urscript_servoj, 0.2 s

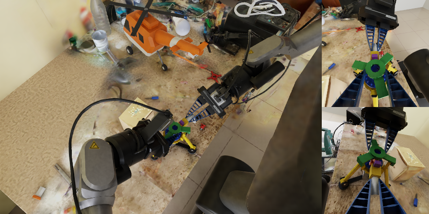R joints 1 -63 47 -111 41 -15 -46, 240 -85 118, 36 81 -46, 92 -23 31, 14. L joints -32 39 -42 -87 -76 -66 -3, 264 0 142, -26 -81 -52, -95 30 1, 39. Camera 156 215 733, 27 -40 -88, -82 -57 0
servoj([0.0222, -1.0968, 0.8236, -1.9339, 0.7152, -0.2615, -0.7944]) # right
rq_move(221) # right
servoj([-0.5589, 0.6797, -0.7385, -1.5186, -1.3211, -1.1565, -0.0451]) # left
rq_move(157) # left

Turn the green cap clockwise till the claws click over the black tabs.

rq_move(255) # right
servoj([-0.5562, 0.6753, -0.7459, -1.5221, -1.3266, -1.1473, -0.0474]) # left
rq_move(119) # left
